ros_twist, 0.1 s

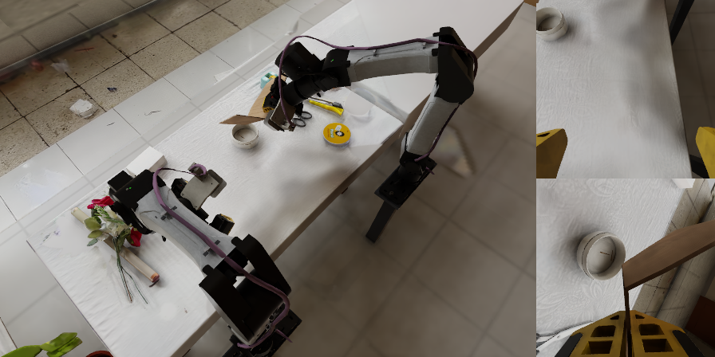R 376 -114 169, 58 33 -75, 62 41 66, 2. L 243 203 202, -1 -70 -71, -100 1 1, 94. Camera -111 393 915, 37 -39 -84, -72 -69 0

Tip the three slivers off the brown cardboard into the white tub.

right_twist: {linear: {x: -0.002, y: 0.002, z: 0.006}, angular: {x: 0.01, y: -0.03, z: 0.04}}
right_gripper: {position: 0.000}
left_twist: {linear: {x: 0.000, y: 0.000, z: 0.000}, angular: {x: 0.00, y: 0.00, z: 0.00}}
left_gripper: {position: 0.094}
